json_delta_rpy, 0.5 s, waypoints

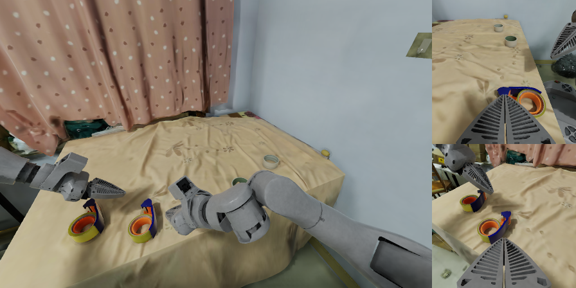R 398 178 150, 45 59 -67, 79 -61 -1, 0. L 484 376 146, 29 -68 -67, -92 -39 0, 0. Base. Camera 48 25 645, 84 0 -55, 0 -100 -1

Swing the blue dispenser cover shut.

{"done": true}
